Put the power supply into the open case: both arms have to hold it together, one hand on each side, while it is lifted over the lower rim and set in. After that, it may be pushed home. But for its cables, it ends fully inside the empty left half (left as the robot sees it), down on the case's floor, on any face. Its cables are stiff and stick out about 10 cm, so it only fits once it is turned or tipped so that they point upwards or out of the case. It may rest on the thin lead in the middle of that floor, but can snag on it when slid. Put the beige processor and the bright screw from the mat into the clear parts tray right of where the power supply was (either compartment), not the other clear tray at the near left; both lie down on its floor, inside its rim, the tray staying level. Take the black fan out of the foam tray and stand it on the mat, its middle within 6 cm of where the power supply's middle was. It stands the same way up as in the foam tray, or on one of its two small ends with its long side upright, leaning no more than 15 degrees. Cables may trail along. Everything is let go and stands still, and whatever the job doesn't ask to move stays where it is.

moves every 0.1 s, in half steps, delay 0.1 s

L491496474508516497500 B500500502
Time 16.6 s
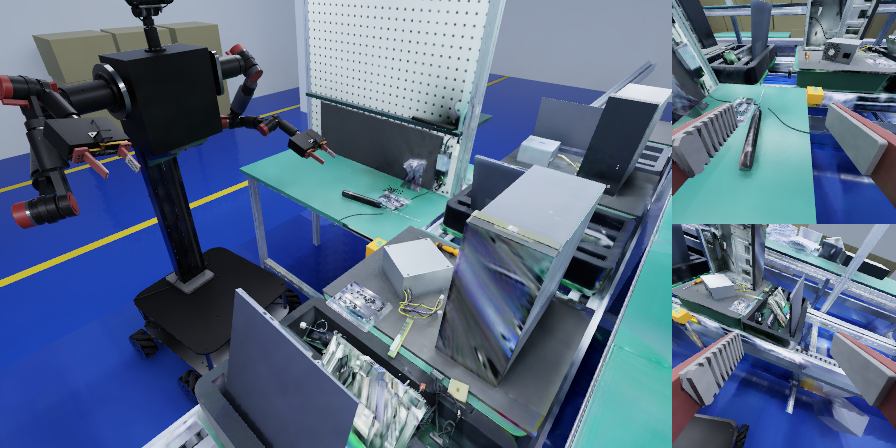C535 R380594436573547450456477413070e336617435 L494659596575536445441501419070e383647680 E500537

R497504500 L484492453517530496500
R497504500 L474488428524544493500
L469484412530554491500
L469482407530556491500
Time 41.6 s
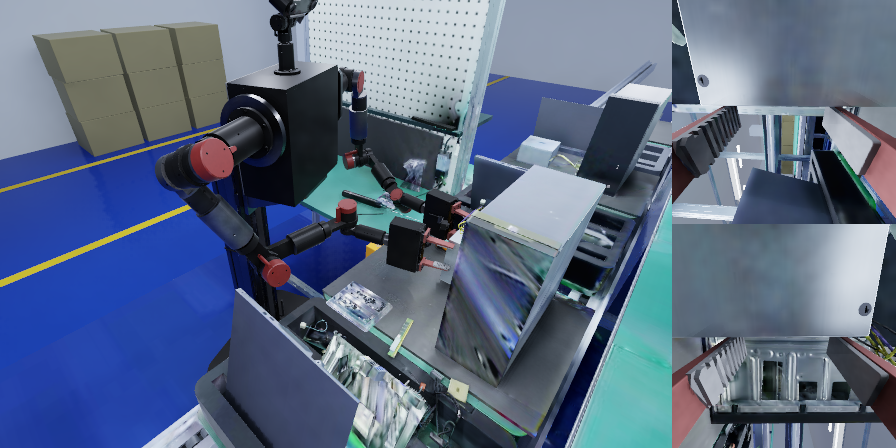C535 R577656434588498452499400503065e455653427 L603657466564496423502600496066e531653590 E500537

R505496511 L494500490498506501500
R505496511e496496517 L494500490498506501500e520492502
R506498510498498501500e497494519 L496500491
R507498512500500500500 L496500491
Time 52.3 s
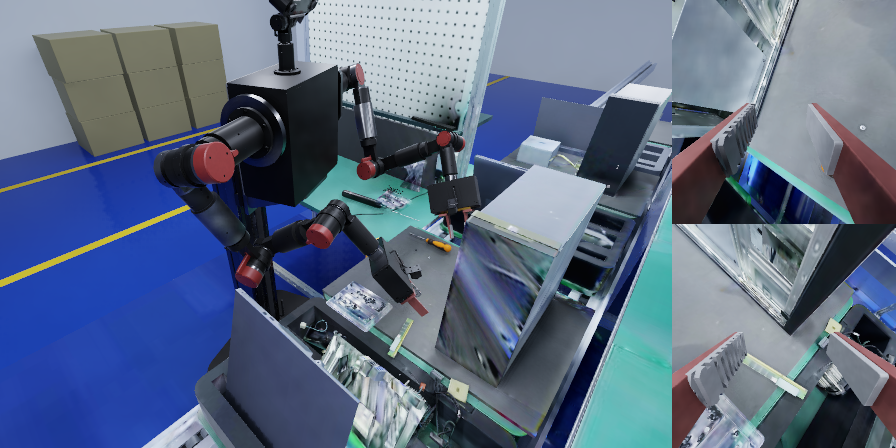C535 R550661396563576486498484401063e455650431 L592662464507576435415538536038e540644548 E500537

R509520418527528508495 L465498510521504550493e586446503
R532530395508536510500 L471506514523506549495
R548536393502536510500 L464534522534502518490
R558538395501532508500 L455564532547500487492e511500511
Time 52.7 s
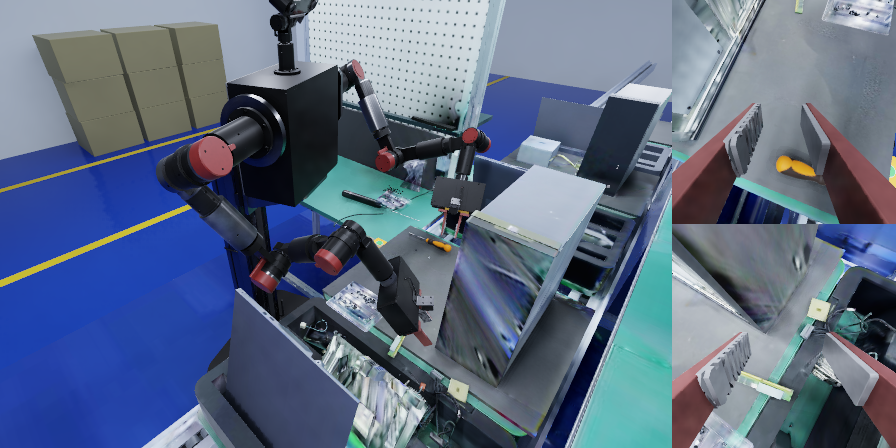C535 R553666378555582487476501403058e468647423 L584664467478584450409501541028e554634546 E500537

R558546411500528506500 L459578532547502478491e513502516
R557552424500524506500 L475576532543502480494
R542548456502512504495 L486552519532500484500
R528540479500502500495 L490532508524502490500e520478491
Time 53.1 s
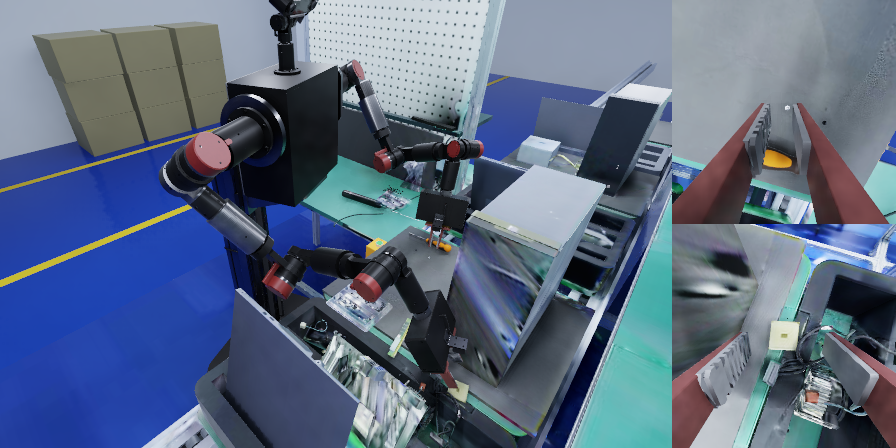C535 R564676362548585479459500409058e477643415 L577677473489597476409499541017e555633546 E500537

R511524495 L495516504513502495500e524482501
R502506499 L503502503
hold
hold
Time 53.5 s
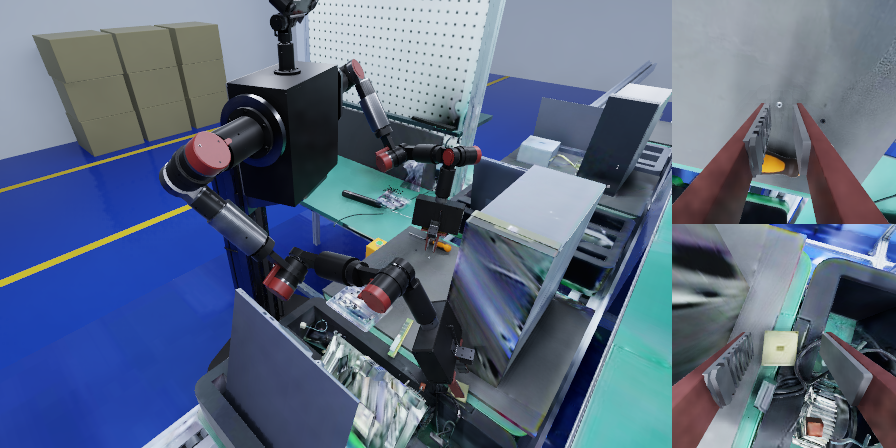C535 R568680359548585478458500409053e478643413 L576682474493599488409499542017e558631545 E500537

hold
L500516496
L500530489
L499530492
L498524496e525488518
L500514500e527486519
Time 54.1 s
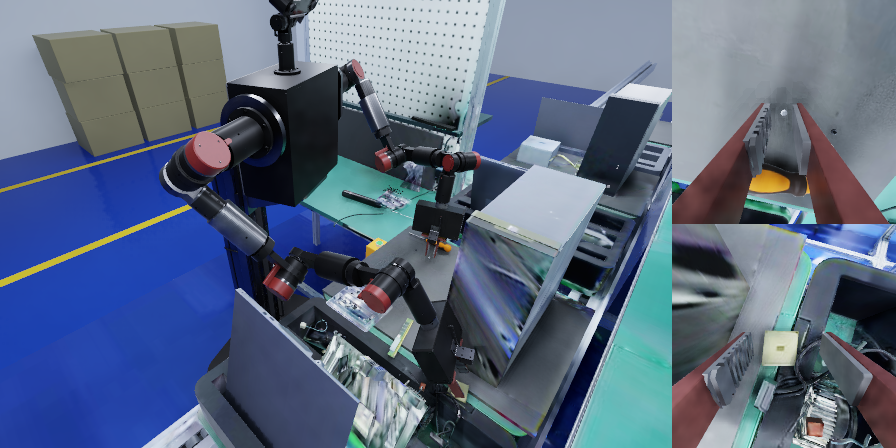C535 R568680359548585478458500409053e478643413 L576686473493599487409499541017e557631544 E500537

L505502502
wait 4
L500504500
L500508500
L500510500
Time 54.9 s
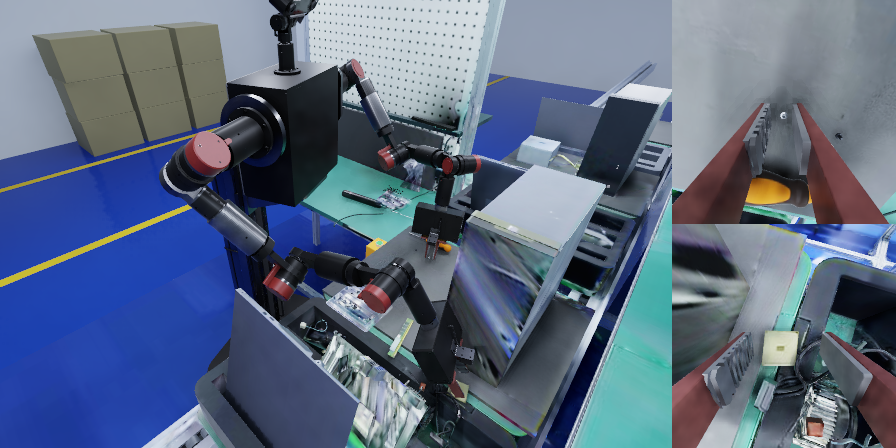C535 R568680359548585478458500409053e478643413 L576688473493599487409499541017e560630547 E500537

L500508500e526482515
L500508500e534476518
L500500500
L500500500
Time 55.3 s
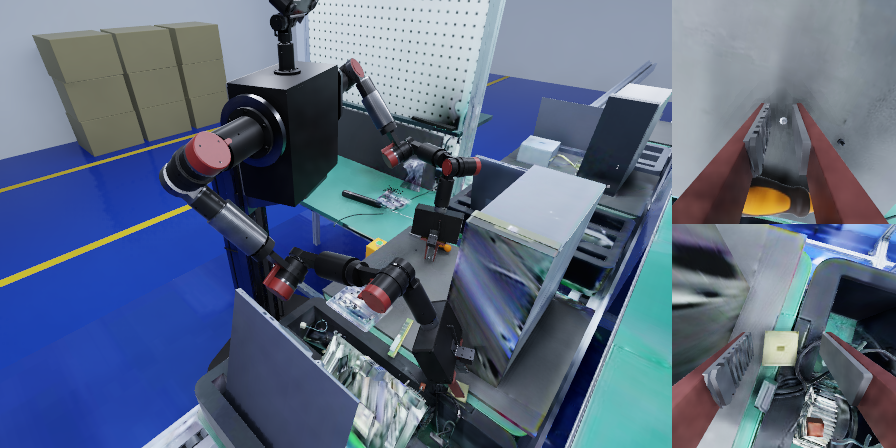C535 R568680359548585478458500409053e478643413 L576689472493599487409499542016e564627548 E500537

hold
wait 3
L500500500500500500495
L500500500500500500495e508494503
L500500500500500500495e508494503
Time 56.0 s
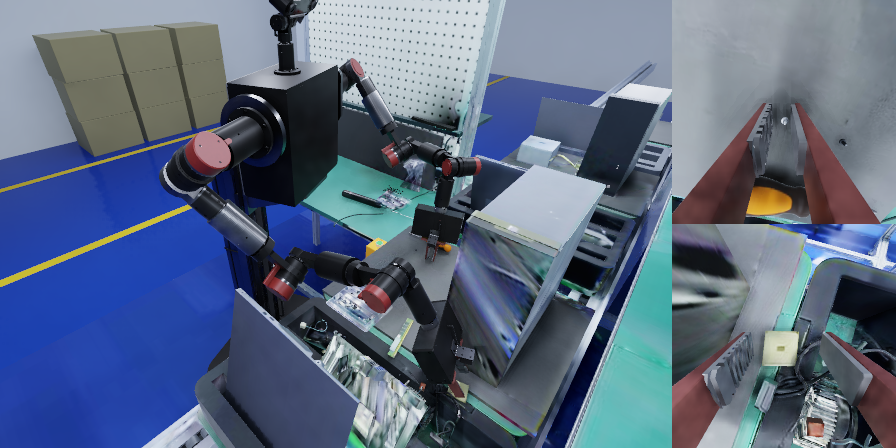C535 R568680359548585478458500409053e478643413 L576689472494599487409500542013e564626549 E500537

L500500500500500500495
L498502501500500500495
L499502503500500500495
hold
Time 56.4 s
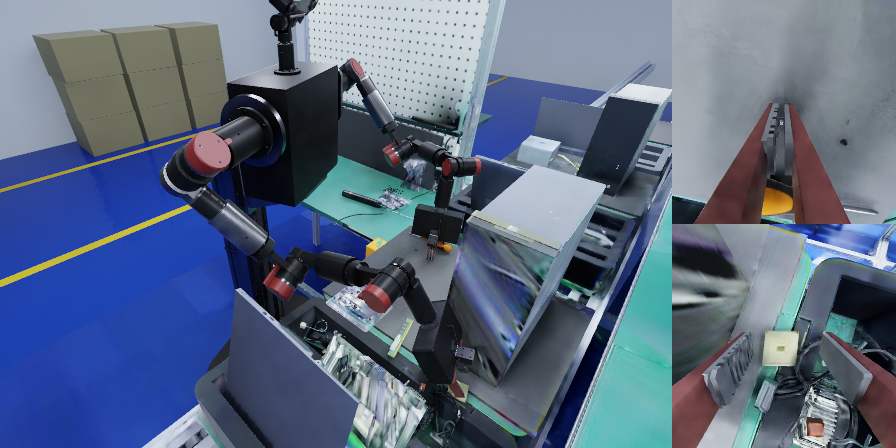C535 R568680359548585478458500409053e478643413 L576689472494599486409500542004e565626549 E500537

hold
hold
L500500500501500502508
hold
hold
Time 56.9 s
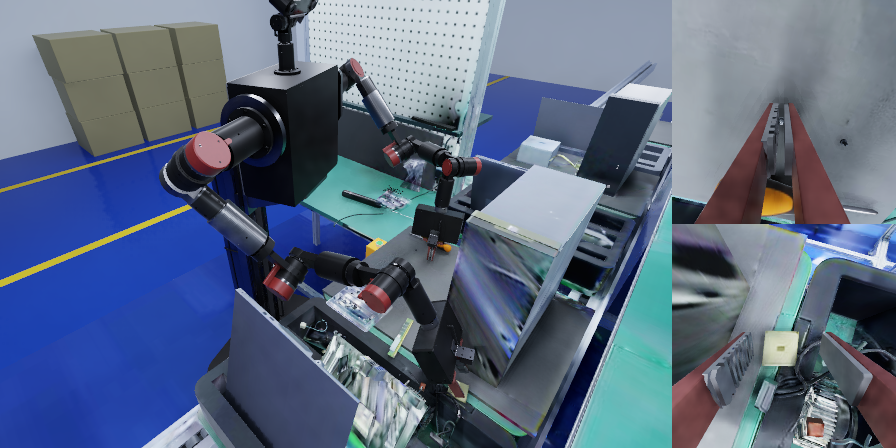C535 R568680359548585478458500409053e478643413 L576689472493599486409499542004e565626549 E500537

hold
hold
L498482496
L497464493
L481448471496500502500
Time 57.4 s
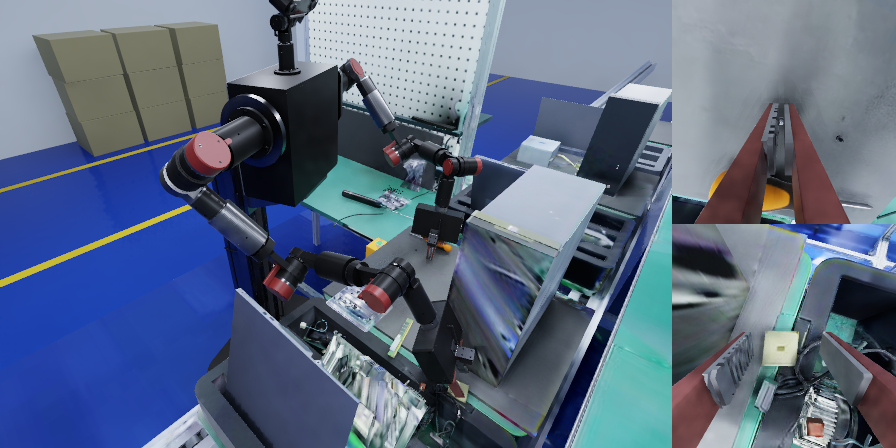C535 R568680359548585478458500409053e478643413 L576688473493599488409498542004e565625548 E500537

L463438448490500502500
L439460428483500505500e493490473
L424486417480498509500e480506474
L416496414478500509500
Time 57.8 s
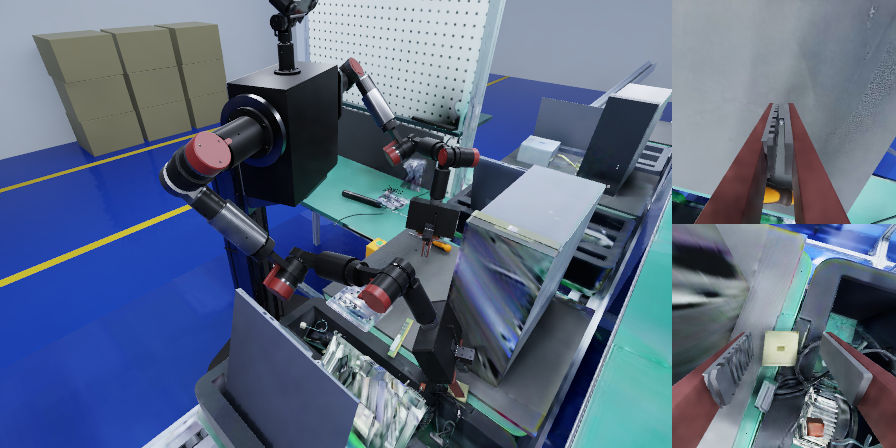C535 R568680359548585478458500409053e478643413 L568678462491598480409500541004e565622544 E500537

L416496414478500509500
L416498414478498509500
L414496413478500509500
L414496414478500509500
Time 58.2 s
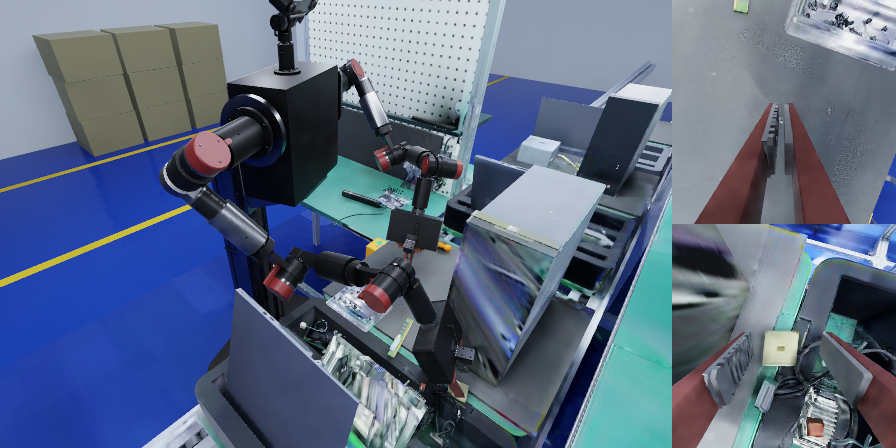C535 R568680359548585478458500409053e478643413 L549677442484591463409500541004e556627537 E500537

L416496414478498509500
L427516424482500508500
L437536433487500505500
L463542457494500502500
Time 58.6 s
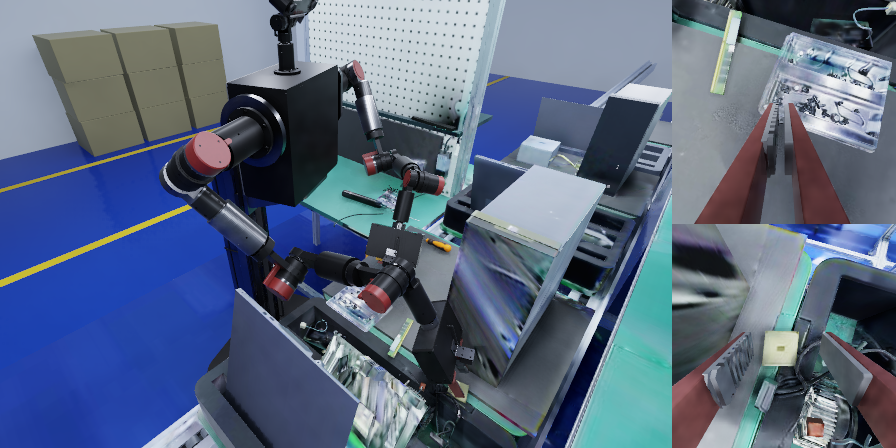C535 R568680359548585478458500409053e478643413 L534678426479584451408500540004e547630531 E500537

L479538476
L494530490
L497522497e506496500
L499512498e510496502
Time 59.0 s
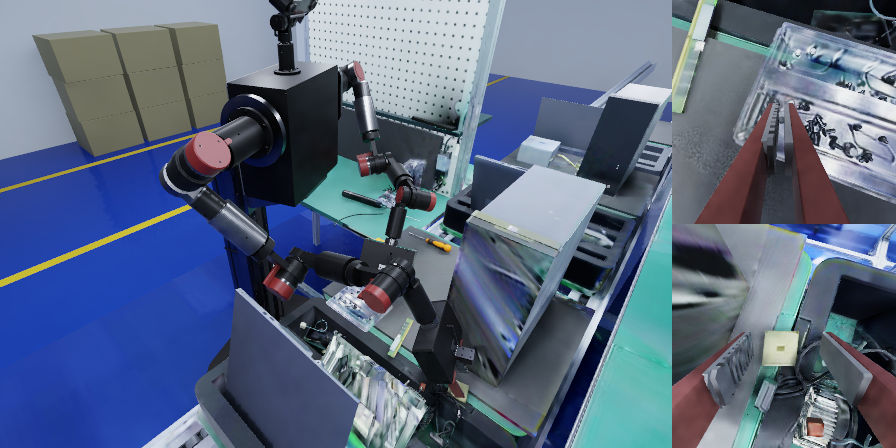C535 R568680359548585478458500409053e478643413 L528687420478583449409500540004e542631528 E500537

hold
hold
hold
R503512501500502500475 L501500502500500500514
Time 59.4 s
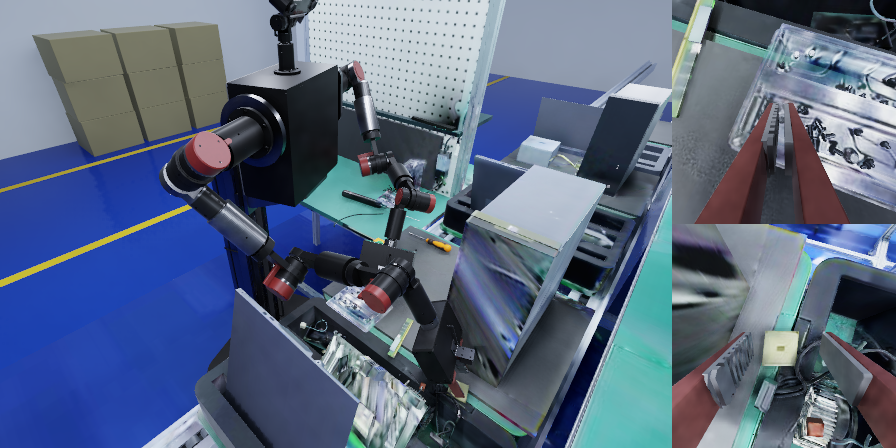C535 R568680359548585478458500409053e478643413 L528687420478583449409500540004e543631528 E500537

R503526501500502500475 L501500502500500500512
R503528501500502500466 L500500500500500500506
R503524501499502498478
R501514502497500499489 L503478503500500500505
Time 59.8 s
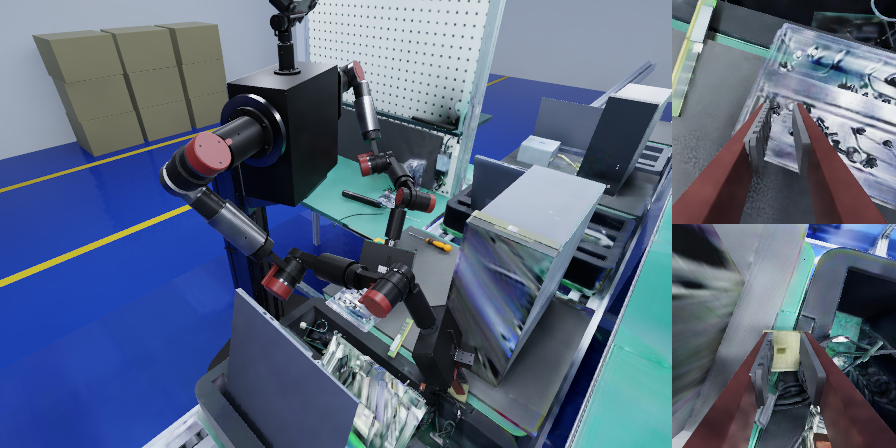C535 R569685359548585477457500410015e477644414 L528687420478583449408501540016e543631529 E500537

R500504500 L508458508500500500505
L520430526500498500512
L530410541500496500509
L553426569500490500505
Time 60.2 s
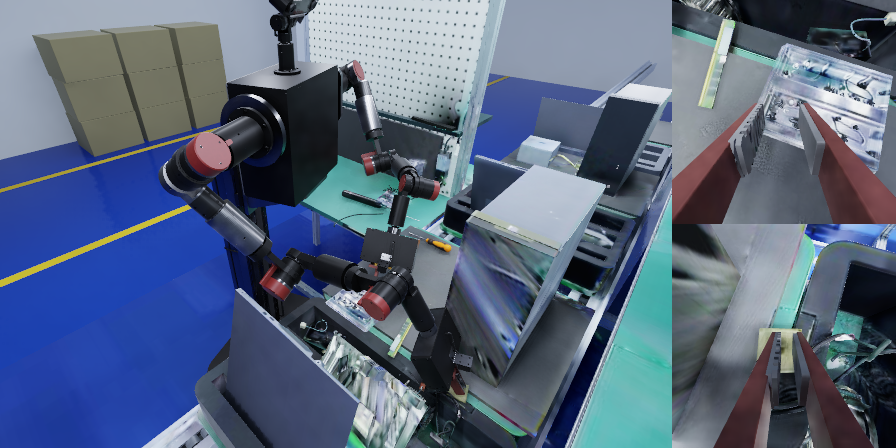C535 R568686359548585477457500410009e476644414 L531677424478583449408500539028e547630531 E500537

L568448591500484500500
L576460603500482500500e518536575
L574462603500484500500e508534570
L571464602502484499500
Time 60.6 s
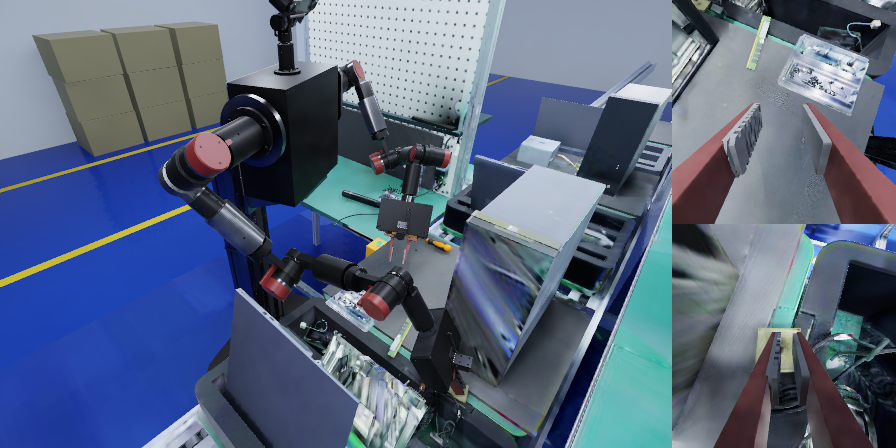C535 R568686359548585476456500410009e476644414 L545664442484583446404500529031e554634544 E500537

L573462602502482499500
L573462602500482500505e503518558
L575462601500482500505e492520549
L571464600500482500500
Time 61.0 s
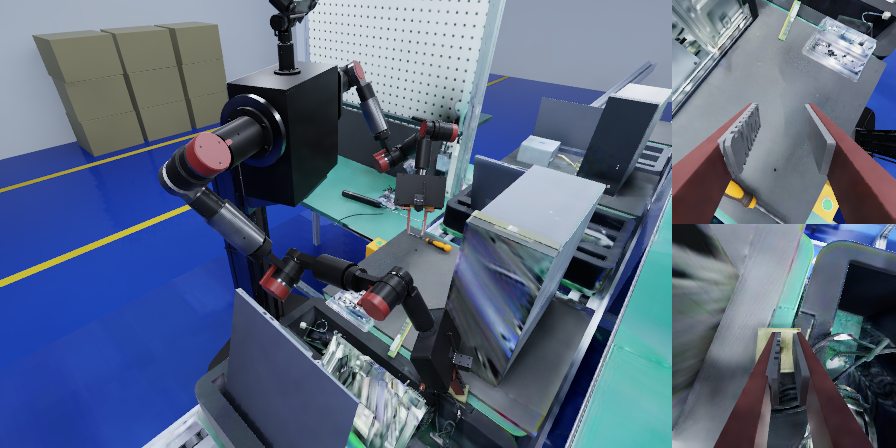C535 R568686359548585476456500410009e476644414 L558657461490583445402501519034e557637556 E500537

L573462602500482500500
L572462600500484500500e506502539
L572462598500484500500e500502526
L554470577501486502500
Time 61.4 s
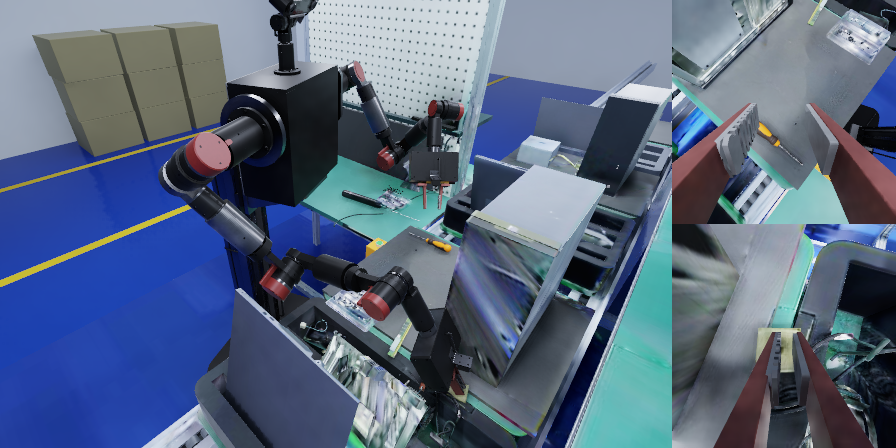C535 R568686359548585476456500410009e476644414 L576648485498583444400500504036e559638568 E500537

L543476560500490500500
L524486531e498500501
L507496510e493504488
hold
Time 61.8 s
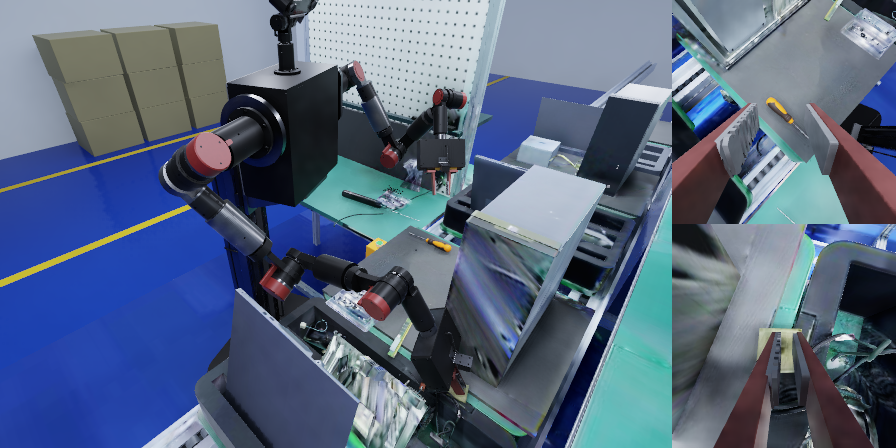C535 R568686359548585477457500410009e476644414 L583643495501583444400500498036e560637571 E500537

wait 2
R500502500
R500504500
R500506500
R500506500
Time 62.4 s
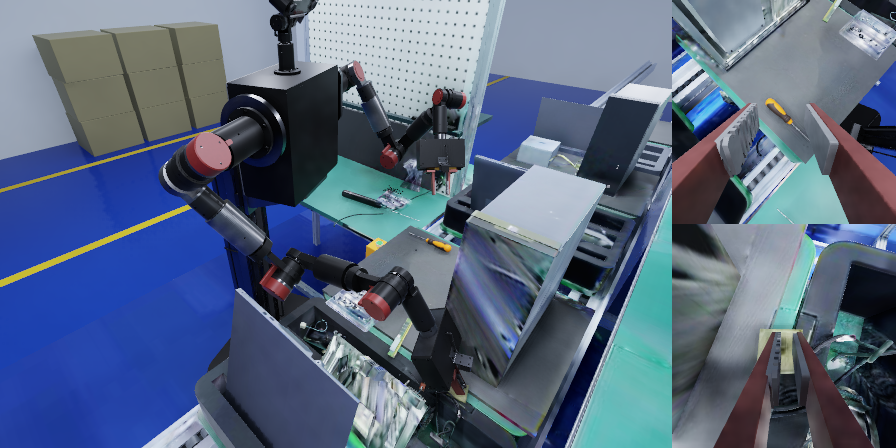C535 R568686359548584476457500410009e476644414 L583643495501583444400500499036e559638570 E500537

R498504501
R498504501
R500504500
R500504500
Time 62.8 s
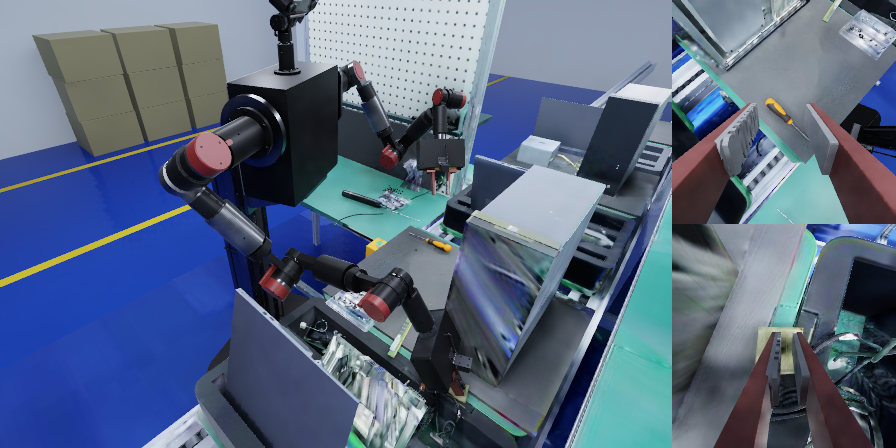C535 R568687359548585476457499410009e476644414 L583643495501583444400500498036e559638570 E500537

R500506500
R500506500
R500504500
R500504500
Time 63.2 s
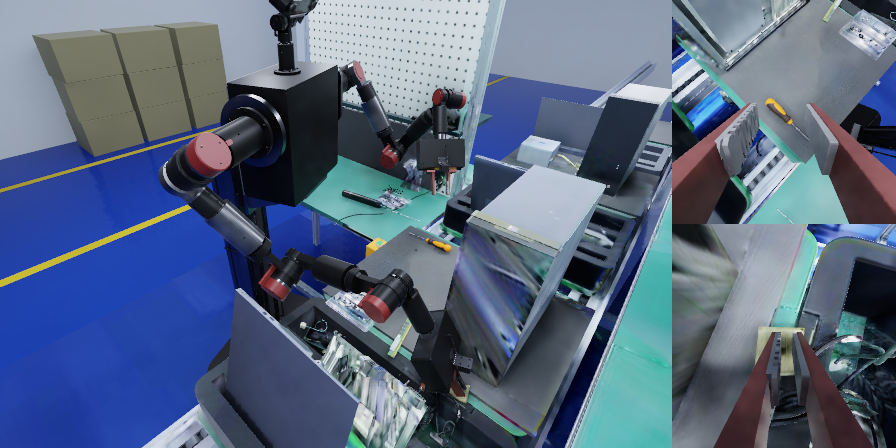C535 R569688359548584476457499410009e476645415 L583643495501583444400500498036e559638570 E500537

R498506501
R500500500
hold
hold
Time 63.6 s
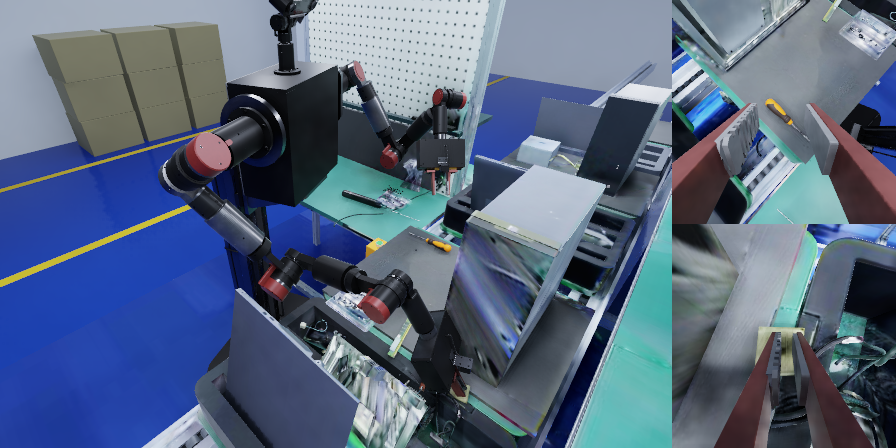C535 R569688359549584476457500410009e475645414 L583643495501583444400500499036e559638570 E500537

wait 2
R498502494
R495502489
R494502485
R494502485
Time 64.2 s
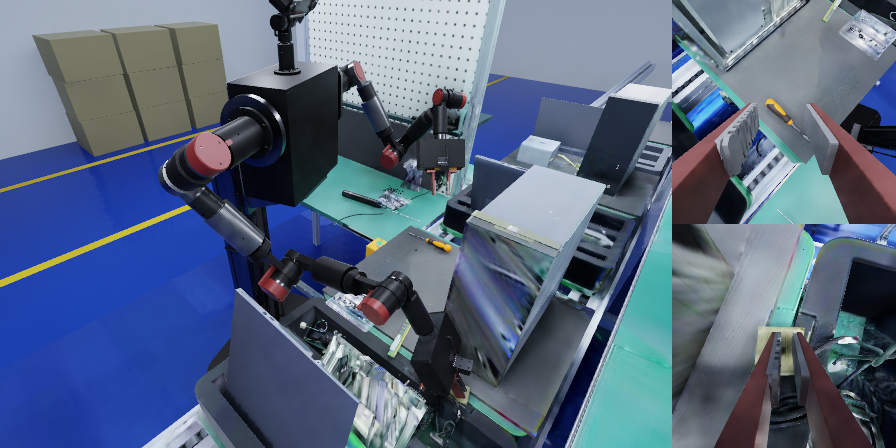C535 R569688358549584476456500410009e475645414 L583643495501583444400500499036e559638570 E500537

R495504489
R496506491
R497506493
R498508494
